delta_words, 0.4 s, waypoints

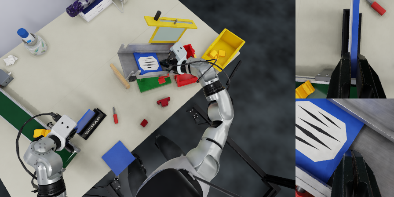R 59 692 344, -76 50 41, 60 30 74, 0. L -264 660 65, 21 86 46, 80 13 -59, 6. Camera 823, 0 96 26, 100 0 0

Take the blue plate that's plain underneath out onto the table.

R left 30 up 17 near 10 ccw 7 tipright 2 L right 5 up 9 near 13 tipaway 9 ccw 9 tipright 9 close 6
